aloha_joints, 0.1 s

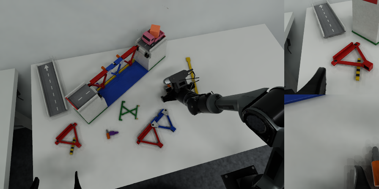R joints 22 118 -50 18 -22 -11, 435 -160 11, 72 15 -67, 21 -98 1, 31. L joints -2 0 2 -2 22 10, 174 285 144, 93 -5 -36, -11 -98 -16, 100. Camera 98 54 740, 41 -11 -90, -26 -97 0
[-0.043, -0.001, 0.037, -0.042, 0.378, 0.173, 1.00, 0.378, 2.056, -0.870, 0.320, -0.385, -0.194, 0.31]

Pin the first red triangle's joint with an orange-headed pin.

[-0.043, -0.001, 0.037, -0.042, 0.378, 0.173, 1.00, 0.378, 2.057, -0.870, 0.317, -0.387, -0.194, 0.32]
